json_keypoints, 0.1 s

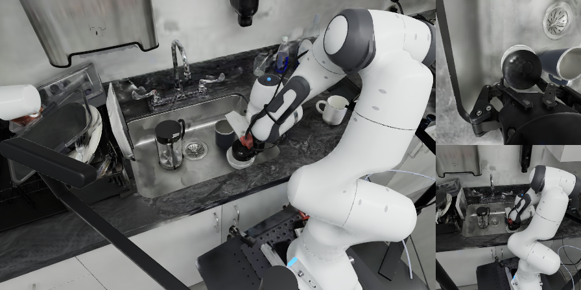R 462 -85 99, 7 4 -100, 99 -8 6, 85. Camera -153 403 997, 57 -32 -75, -49 -87 0
{"arm": {"points": [454.6, -89.4, 218.7, 410.2, -80.6, 95.7, 514.6, -89.3, 102.2]}}

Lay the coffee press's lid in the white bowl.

{"arm": {"points": [458.6, -89.7, 190.2, 420.5, -77.3, 67.7, 514.3, -85.4, 74.0]}}
